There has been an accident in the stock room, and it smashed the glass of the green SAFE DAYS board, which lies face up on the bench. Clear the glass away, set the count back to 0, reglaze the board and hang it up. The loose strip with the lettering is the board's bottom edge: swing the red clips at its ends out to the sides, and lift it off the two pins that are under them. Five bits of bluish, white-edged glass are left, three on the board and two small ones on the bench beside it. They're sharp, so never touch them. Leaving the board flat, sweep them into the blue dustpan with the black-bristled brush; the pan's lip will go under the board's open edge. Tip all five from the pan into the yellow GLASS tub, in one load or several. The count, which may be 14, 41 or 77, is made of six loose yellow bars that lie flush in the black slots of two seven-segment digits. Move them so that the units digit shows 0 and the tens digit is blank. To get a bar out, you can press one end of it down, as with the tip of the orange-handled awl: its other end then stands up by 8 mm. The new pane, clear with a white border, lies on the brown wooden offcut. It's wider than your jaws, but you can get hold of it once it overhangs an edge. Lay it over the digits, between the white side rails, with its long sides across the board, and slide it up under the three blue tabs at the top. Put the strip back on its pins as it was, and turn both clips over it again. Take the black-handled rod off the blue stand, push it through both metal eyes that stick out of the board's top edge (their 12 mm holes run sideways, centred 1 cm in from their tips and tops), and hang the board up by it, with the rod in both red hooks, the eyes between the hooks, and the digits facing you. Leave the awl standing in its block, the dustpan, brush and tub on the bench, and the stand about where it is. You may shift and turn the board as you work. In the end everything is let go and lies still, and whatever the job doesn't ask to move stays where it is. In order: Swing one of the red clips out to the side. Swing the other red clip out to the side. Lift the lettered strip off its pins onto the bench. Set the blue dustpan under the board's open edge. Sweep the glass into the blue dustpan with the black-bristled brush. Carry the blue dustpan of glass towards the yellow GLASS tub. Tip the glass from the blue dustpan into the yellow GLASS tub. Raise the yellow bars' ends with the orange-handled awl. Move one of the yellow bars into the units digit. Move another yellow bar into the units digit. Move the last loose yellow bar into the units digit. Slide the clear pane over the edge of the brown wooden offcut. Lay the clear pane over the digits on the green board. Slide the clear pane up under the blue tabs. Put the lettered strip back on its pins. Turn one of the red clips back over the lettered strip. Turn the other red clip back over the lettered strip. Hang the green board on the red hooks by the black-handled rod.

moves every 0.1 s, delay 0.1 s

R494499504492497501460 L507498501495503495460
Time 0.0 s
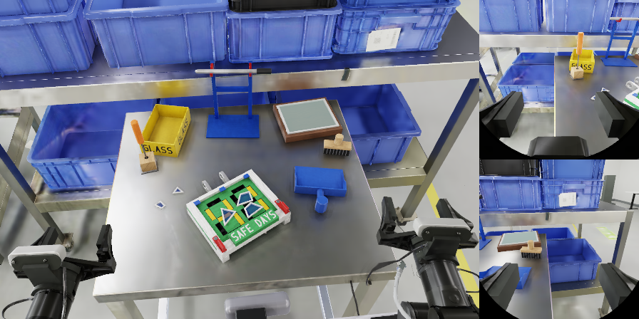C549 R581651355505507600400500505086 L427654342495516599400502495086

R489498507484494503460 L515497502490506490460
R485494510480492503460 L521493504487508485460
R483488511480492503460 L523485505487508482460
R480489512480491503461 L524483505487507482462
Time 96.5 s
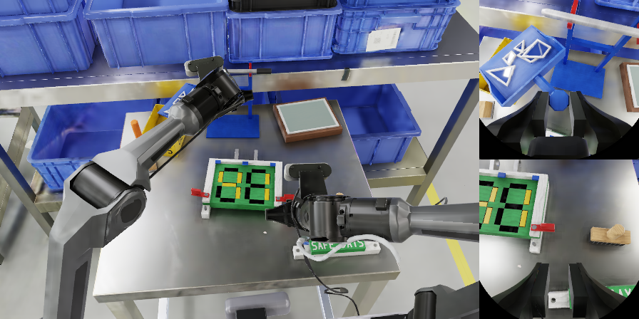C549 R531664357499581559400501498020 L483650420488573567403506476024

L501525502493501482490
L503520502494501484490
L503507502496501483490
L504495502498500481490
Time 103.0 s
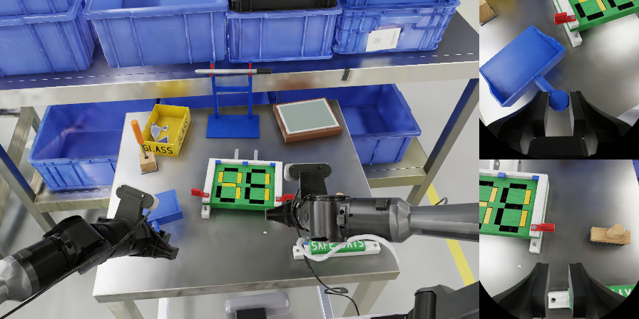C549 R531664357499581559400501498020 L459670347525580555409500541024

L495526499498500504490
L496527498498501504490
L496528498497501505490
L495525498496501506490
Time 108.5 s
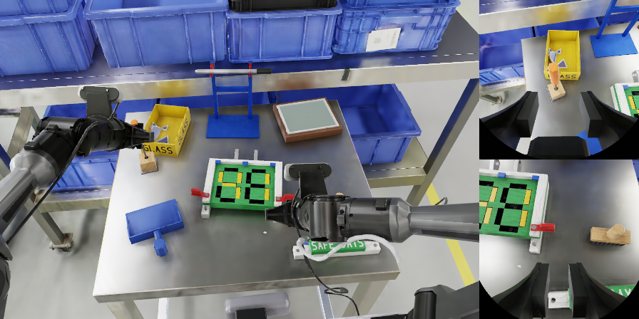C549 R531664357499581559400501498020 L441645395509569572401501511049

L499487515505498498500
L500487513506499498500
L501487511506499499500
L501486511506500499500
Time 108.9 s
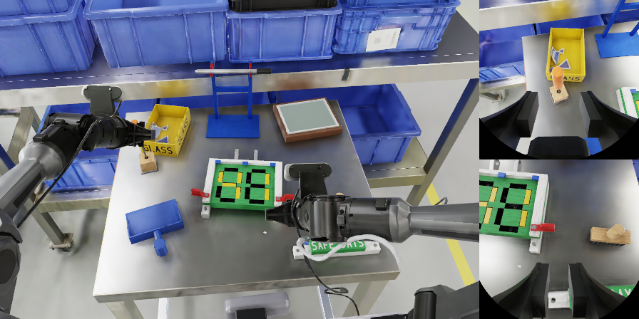C549 R531664357499581559400501498020 L440649398507571570400501510050

L501486510506500498500
L501486510506500498500
L501485510506500498500
L502483508506499498500
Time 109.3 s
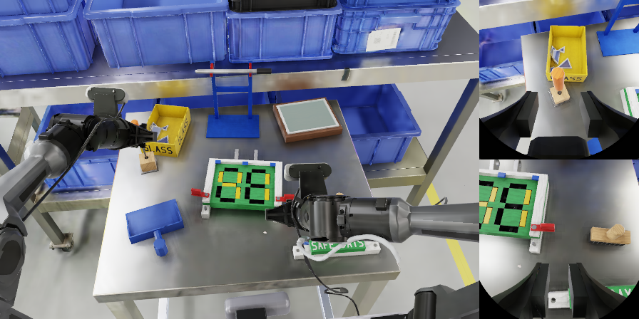C549 R531664357499581559400501498020 L440651400507571570401499511050

L502480507506499498500
L501478506507499497500
L501477505507500498500
L501478505507500498500
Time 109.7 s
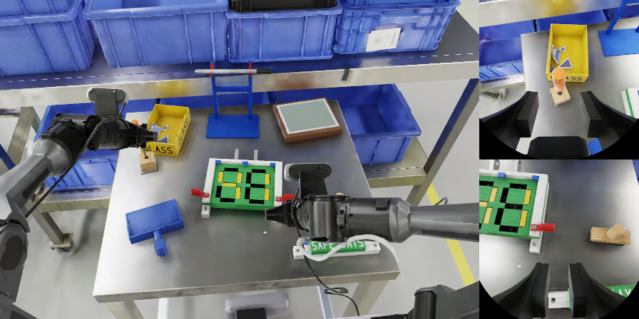C549 R531664357499581559400501498020 L440652400507572569400500510050

L501478505507499498500
L501480504506499498500
L500484502504499498500
L500490501
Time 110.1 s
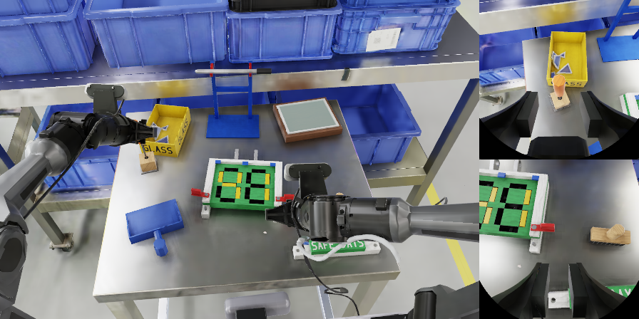C549 R531664357499581559400501498020 L440649402507569572400500510050

L500496500
hold
hold
hold
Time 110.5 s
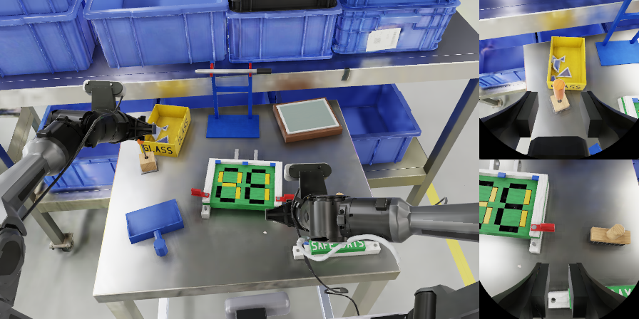C549 R531664357499581559400501498020 L440647402507568573400500510050

L501506504
L502511508
L502512509
L502514510
L502512509
L502511509
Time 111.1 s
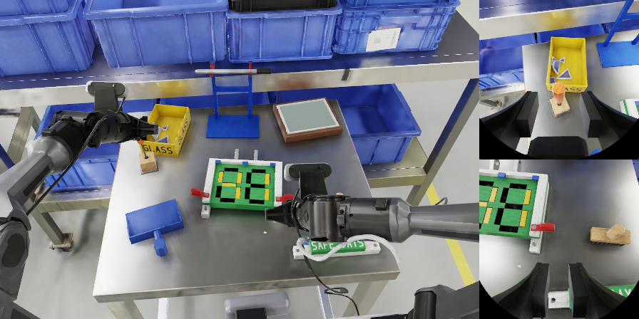C549 R531664357499581559400501498020 L440650404507568573400501509050

L501508507
L501506507
L501506508
L501507509
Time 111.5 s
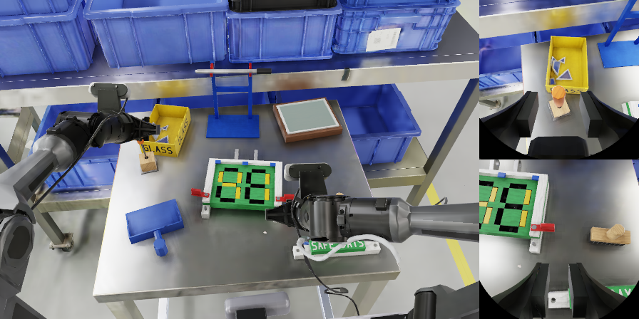C549 R531664357499581559400501498020 L440651406507568573400501509050

L501506508
L501504505
L500503503
L500502502
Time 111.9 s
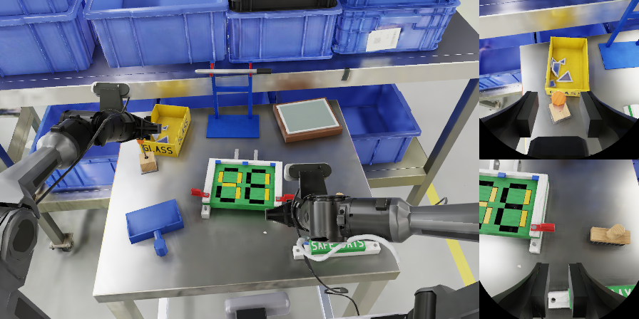C549 R531664357499581559400501498020 L440653408507568573400501509050

L500502502
L500502502
L500502501
hold
hold
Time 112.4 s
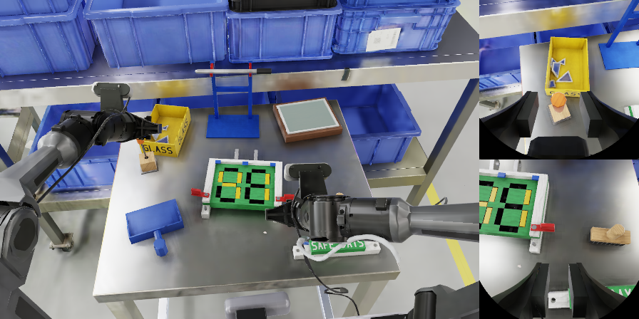C549 R531664357499581559400501498020 L440653408507568573400501509050

hold
hold
L500500500500500500460
L500501500500500500460
L500501500500500500466
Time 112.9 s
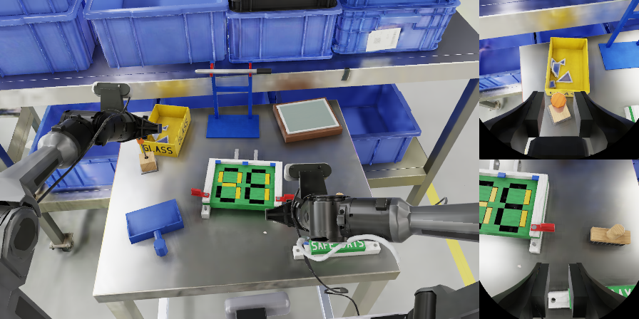C549 R531664357499581559400501498020 L441653409507568573400501509026

L500501500500500500484
L500500500500500500485
L500500499500500500485
R498501513502500501500 L502496499499501501490
R495503525503501501500 L504491499498501502490
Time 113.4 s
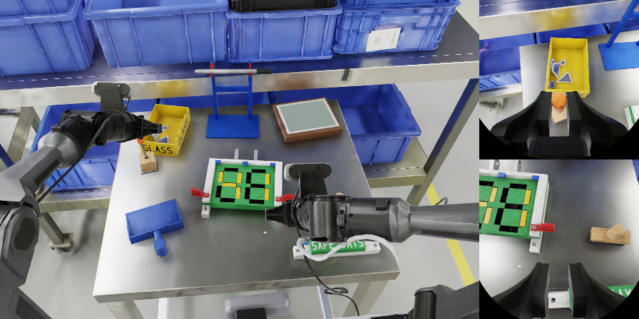C549 R531664358500580559400501498020 L441653409507568573400501509016

R494502537505502502500 L504486498
R491500543507502502500 L503483498
R492498545508502503500 L503482497
R493497546508503503500 L502479497
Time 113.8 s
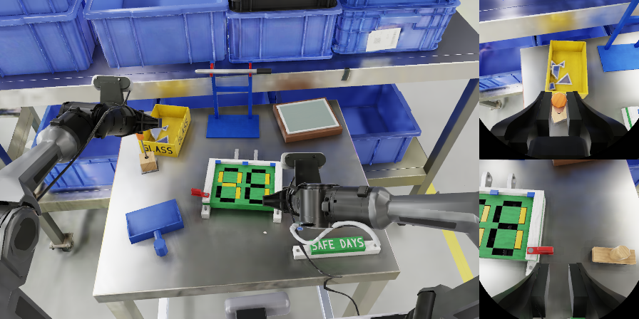C549 R530666369503578563400502502020 L441649409507569572400500509016

R494495546509503503500 L502477496501501500490
R494494541508503503500 L502477496
R495497536507502501500 L506470495500502500490
R495500533505502500500 L511462494
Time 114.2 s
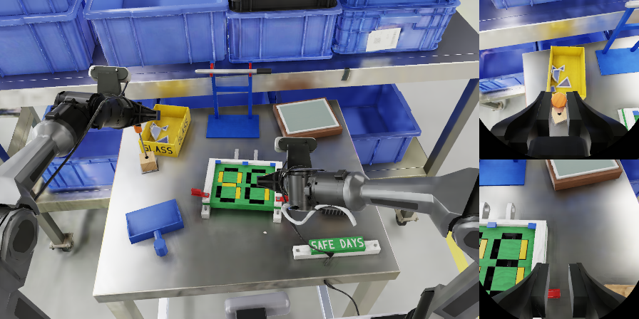C549 R528668384505573568400501506020 L441643410507569572401500510016

R496499522504501501500 L525472492495504498490
R497494512503501502500 L537486490492506496490
R498491505503500503500 L544499490490508496490
R498489504503500503500 L533506492491506497490
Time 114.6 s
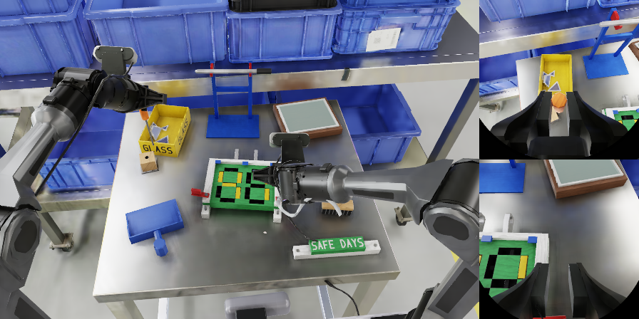C549 R527671388507572569400503506020 L449635409512570570401502515016

R499490503502500503500 L534505491491506496490
R500490503502501502500 L538501490491506496490
R500491502 L545499489491508495490
R499492501 L535499489492506496490
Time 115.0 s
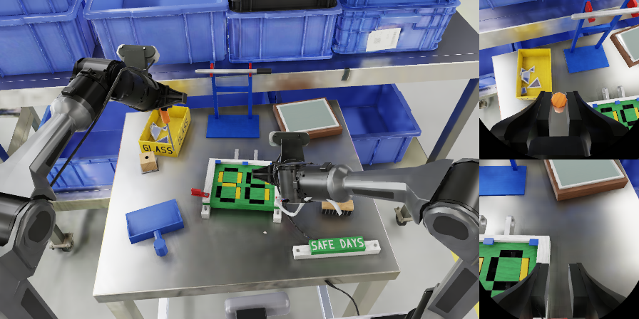C549 R527670389506571570400502506020 L462636408521576562403508522016

R500494500 L535499488492506496490
R501496500 L538499487491507496490
R501498500 L545498486490508495490
L535498487492506496490
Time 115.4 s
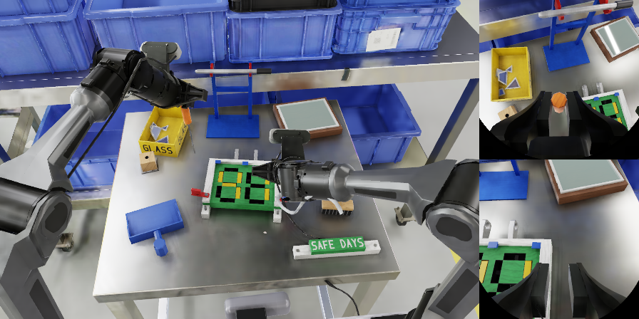C549 R527668389505570571400501506020 L474636408528579555405514529016

L535497485492506496490
L538496485491507495490
L541495484490508495490
L534495483491507496490
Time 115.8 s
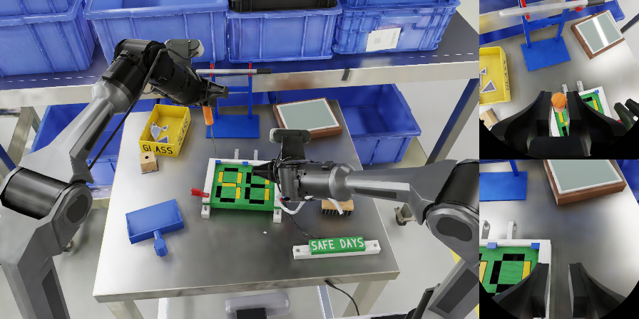C549 R527668389506570571400501507020 L484636407534580549408519533016

L527501486493506496490
L522504489495504496490
L520505491496504497490
L515500491498503497490
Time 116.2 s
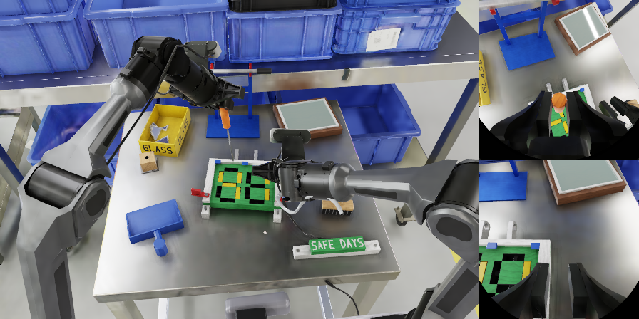C549 R527668389506570571400501507020 L492638407539582542410524536016

L510498493499502498490
L506498494
L504501494
L503503493500501499490
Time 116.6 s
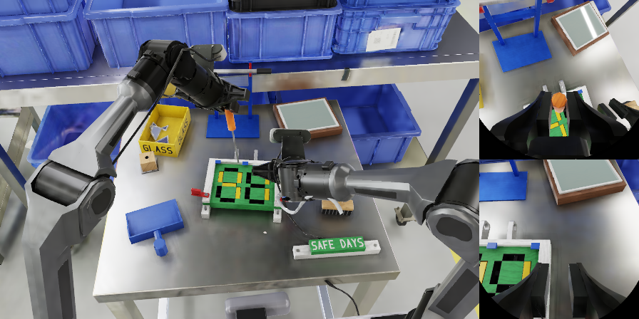C549 R527668389506570571400501507020 L494640408540582542410525537016

L503505493
L502504493
L502500493
L502496492
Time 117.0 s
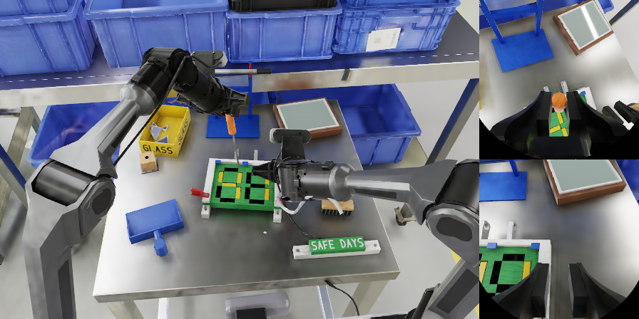C549 R527668389506570571400501507020 L495644409540582542410525536016

L502494491
L502493491
L502493490
L502492490
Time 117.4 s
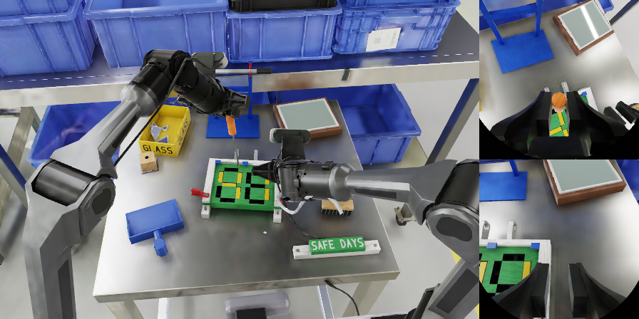C549 R527668389506570571400501507020 L495645409540581542410525537016

L501493490
L501493491
L501494493
L501497495
L501500496
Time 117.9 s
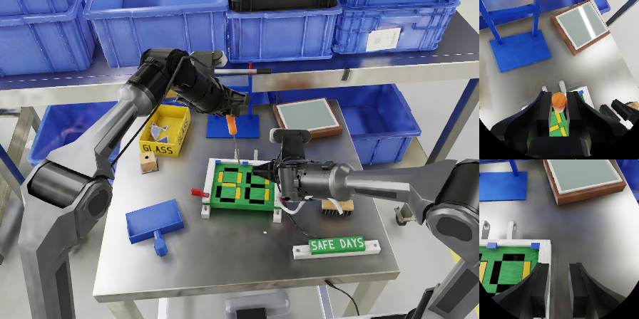C549 R527668389506570571400501507020 L495643407541581542411526537016

L501501498
hold
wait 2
R490502498 L500506503500499500490
R480505497499501499500 L500511506
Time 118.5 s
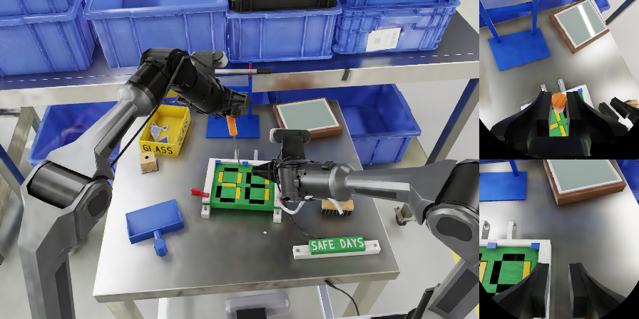C549 R527668389506570571400501507020 L495643407541581541411526537016

R468504497 L499513504
R462504498500500499500 L499512503
R463503498 L498511501
R463501499501500500500 L499504502
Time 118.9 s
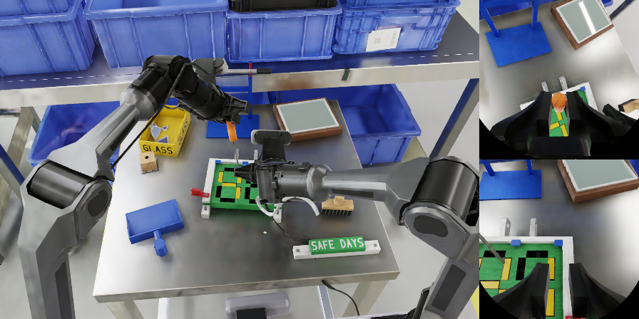C549 R516669388506570571400501507020 L495648406540582540411526536016

R464500500 L499499504
R467499500501501501500 L500497504
R476499499 L500498504
R482502502 L499498504
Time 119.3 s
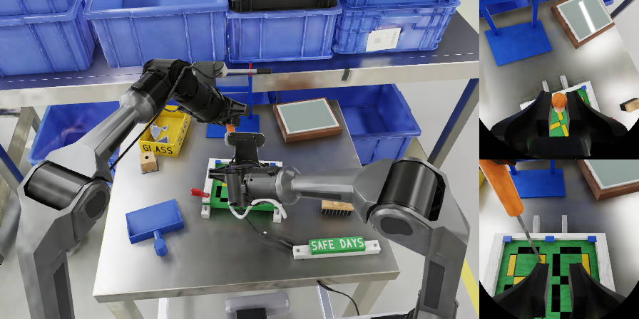C549 R504669388505570571400500507020 L495649406541582540411526537016

R486504504 L499498504
R491504504 L500499503
R496505504 L499499502
R499505504 L499500502
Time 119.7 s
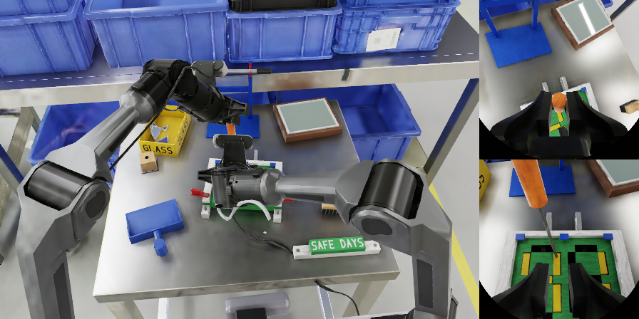C549 R499671388506570571400500508020 L495648406541581541411526537016

R500505505
R499505505501498500500
R498504506
R499505507501498500500
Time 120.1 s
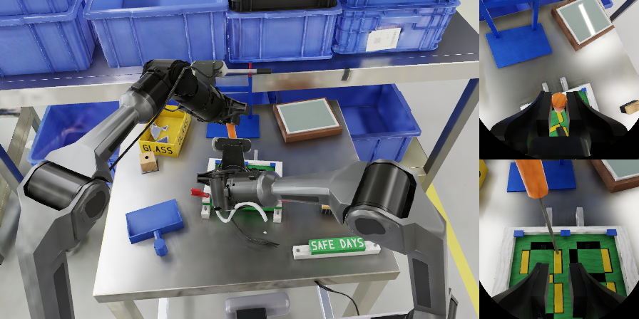C549 R498674389506571571400500508020 L495648406541581542411526537016

R501505506
R502502505
R502499504
R502498504
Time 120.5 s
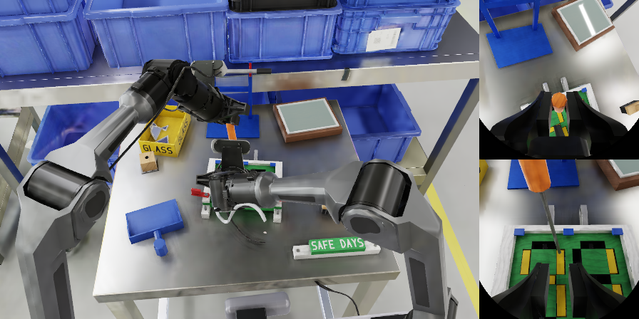C549 R498676389506571570400500508020 L495648406541581542411526537016

R502497504
R502498504
R502498503
R502498501
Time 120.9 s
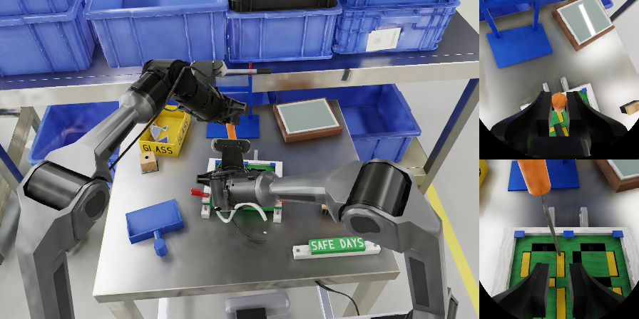C549 R498676390505570571400500507020 L495648406541581542411526537016

R501498500
hold
R500498500
R500498500
R500498500
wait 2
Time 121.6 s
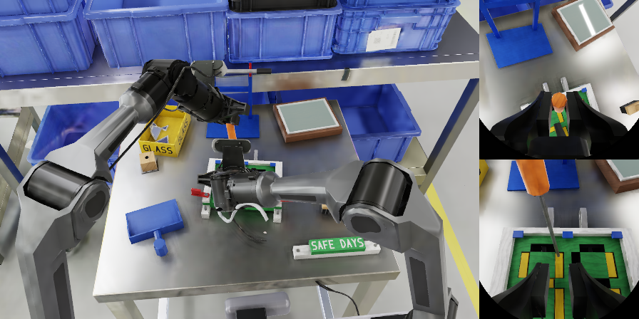C549 R498676390505570571400501507020 L495648406541581542411526537016

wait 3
R500504502 L500504499
R500509503499500500500 L500507499
R500509504 L500510499
R501510504 L500511499
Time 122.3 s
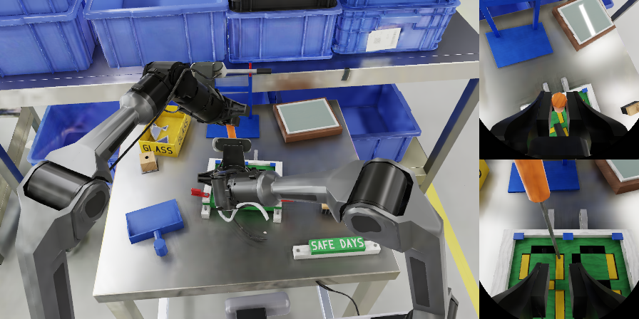C549 R498676391505570571400499507020 L495650407541581542411526536016

R501509503 L502508500499500501490
R500508501 L504509501498501502490
R500507500 L505508500497501502490
R500507500 L503504499
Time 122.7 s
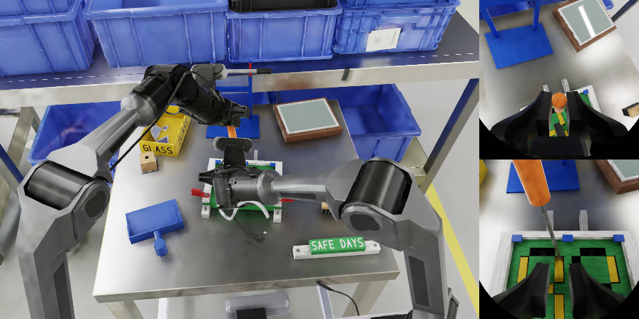C549 R499676392505570571400499507020 L495651407541581542411526536016

R500507500 L500501498499500501490
R500507500 L499500498
R500505499 L499500498
R500503500 L499501498
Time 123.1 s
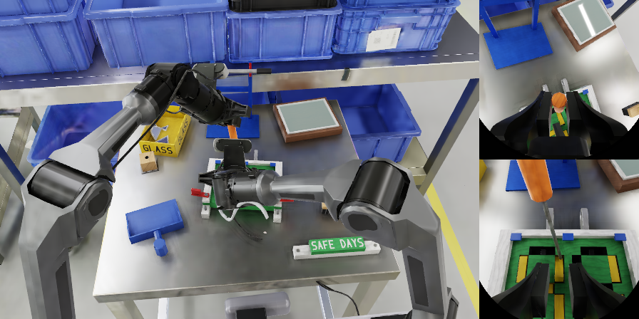C549 R498677392505570571400500507020 L495651408541581541411526537016

L499501498
L499501498
L499501498
L499501498
L500501498
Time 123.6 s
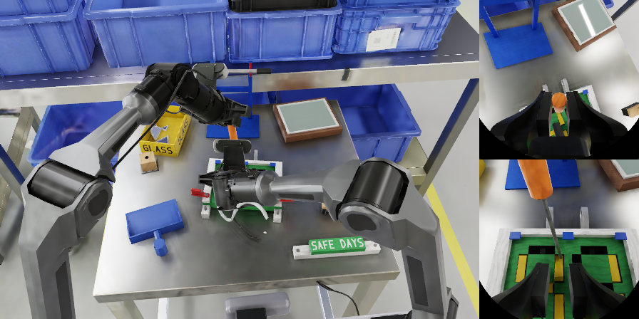C549 R499678392505571571400500507020 L495651408541581541411527536016

L500501498
L500500498
L500500498
L500501498
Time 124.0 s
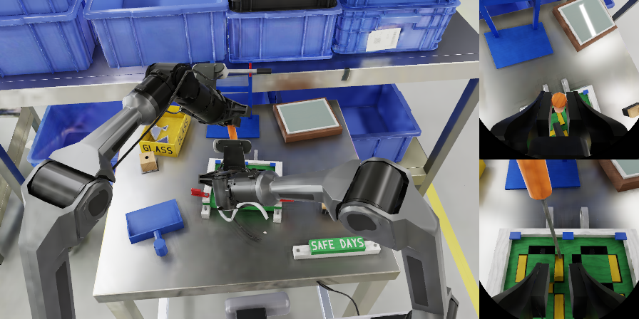C549 R499678392505571571400500507020 L495651408541581542410526536016

hold
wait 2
R500500500500500501479
R500500500500500501479
R500501499500501500492
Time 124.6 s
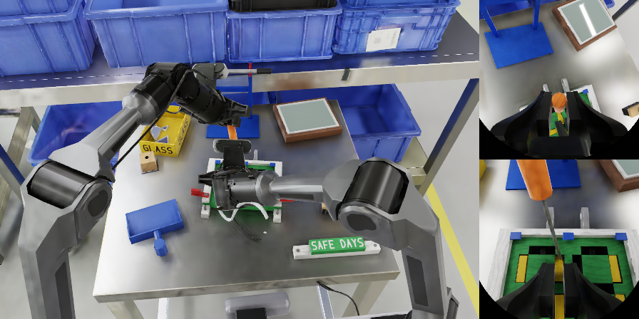C549 R498678392505571571400500507009 L495650407541581542411526536016

R500501499500500500492
R500500499500500500492
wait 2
L500495500
L500490500
L495481506
L489474514
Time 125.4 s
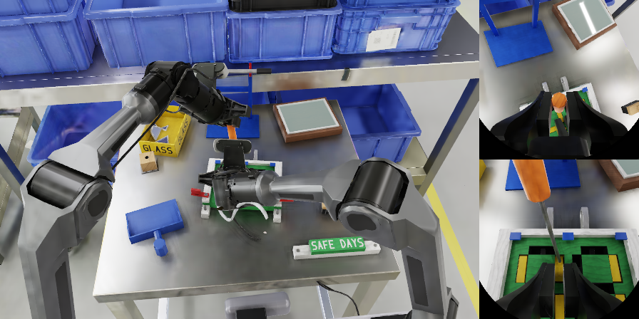C549 R498678392505571571400499507009 L495649406540582540411526537016

R499489498501500501492 L478477520
R498478496 L468484522501498498490
R498474496 L469490519502499498490
R499470496 L475491515503500498490
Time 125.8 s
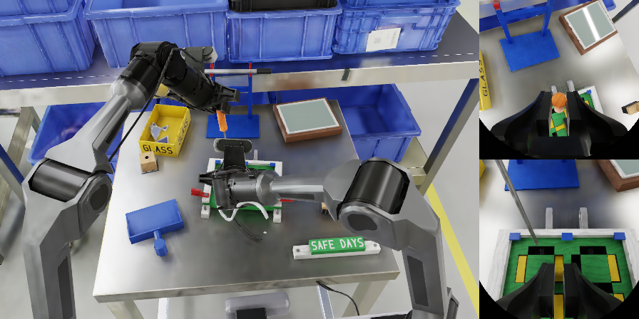C549 R499676391505571571400500508009 L486643412540582541410526535016

R506475497500494495492 L487492510503500498490
R512482498500490490492 L496493506
R511488499500490490492 L500493504
R511492499499489489492 L501493504
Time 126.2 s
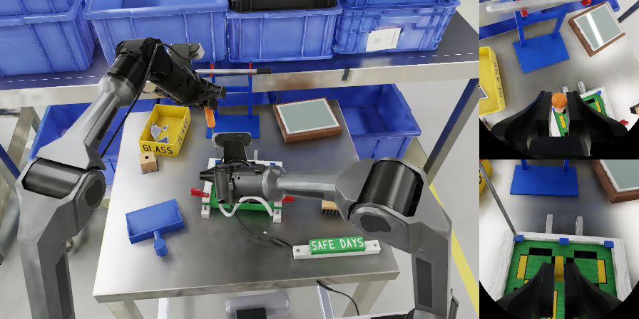C549 R500671390505570571400507501009 L483643413539582542410525536016

R511492500500488489492 L501493504
R508491500500489491492 L501493504
R504494501500493496492 L500494503
R501497502501496499492 L500496503
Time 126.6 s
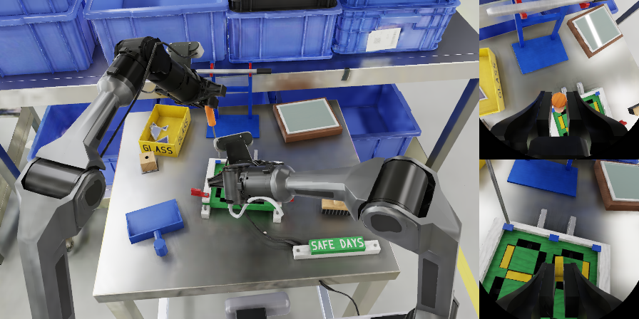C549 R504671390506571570402519489009 L483642413540581542410526536016

R500500502 L500498502
R500502502501499501492 L500498502
R500500502 L501500501
R500498502
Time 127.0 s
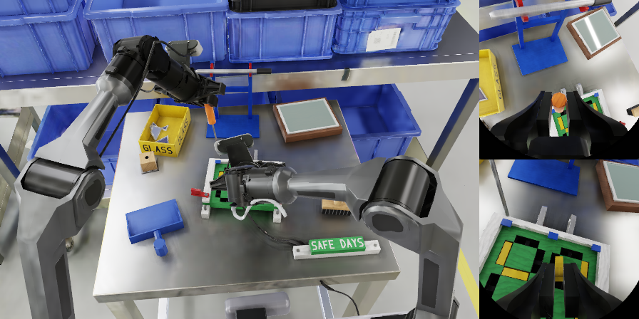C549 R505673390505571570403520487009 L483641414541581543411526536016

R499498502
R499497502
R499497502
R499497502
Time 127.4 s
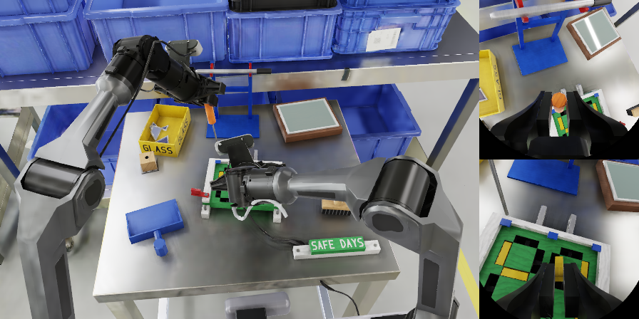C549 R505673390505571571403520487009 L483641414541581543411526536016

R499497501
R499498501
R499498500
R499498500
R499498500
hold
R500498500
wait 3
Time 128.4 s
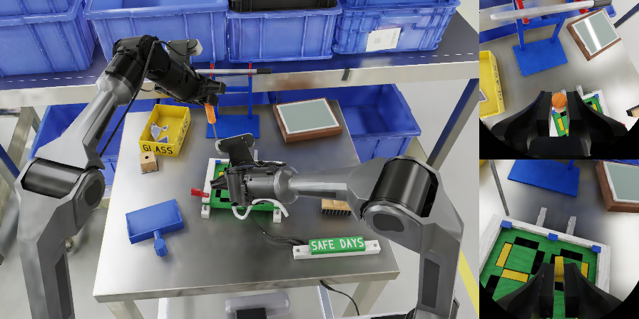C549 R505672390505571571403519487009 L483641414541580543411526536016

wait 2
R500506500500501499492
R500512500
R500514500
R500517499
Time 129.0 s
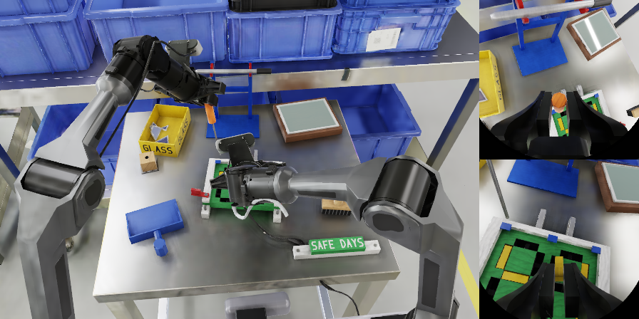C549 R505673391504570572402518489009 L483641414541580543411526536016

R497514498
R494509497499500499492
R494506497
R495506498
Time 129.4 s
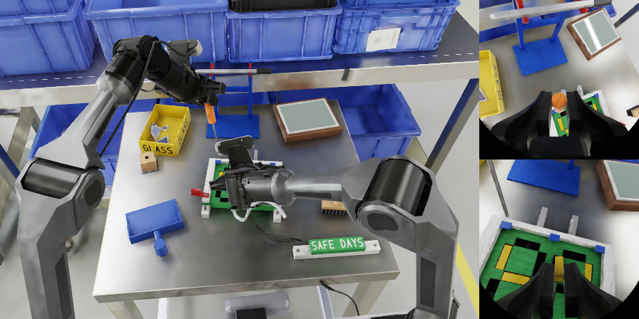C549 R504674391504570572402518489009 L483641414541580543411526536016

R496505498
R500505499499505502492
R503505500500509506492
R503505500500509507492
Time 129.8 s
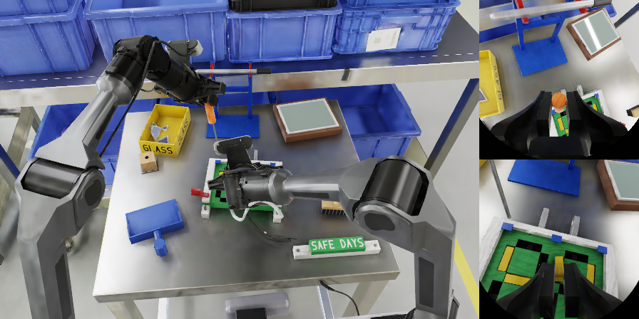C549 R503675391505570572402516491009 L483641414541580543411526536016

R502507500500511510492
R501508499500512513492
R501509499500510510492
R501510500499507507492
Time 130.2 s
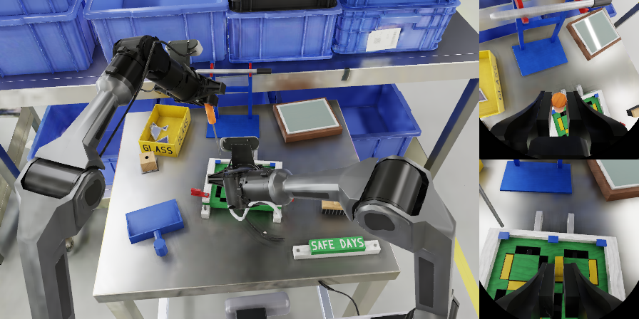C549 R504675391505570572400504504009 L483641414541580543411526536016

R501509500499503502492
R500508499
R500508499
R500508499
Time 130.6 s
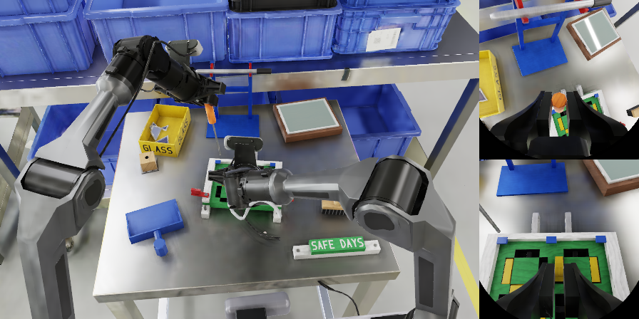C549 R504675391505570571400499508009 L483641414541580543411526536016

R500508499
R500506499
R500504499
hold
